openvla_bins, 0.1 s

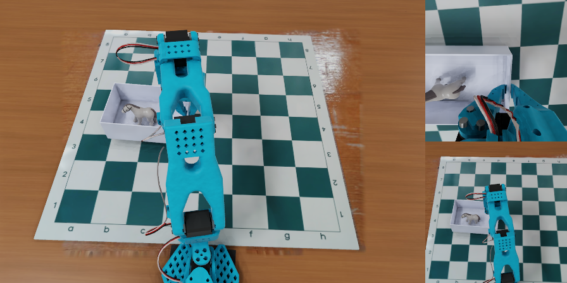R -58 -52 529, -2 55 84, 100 8 -3, 2. Camera 476, 2 -54 -84

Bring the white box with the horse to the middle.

134 127 128 129 128 130 0
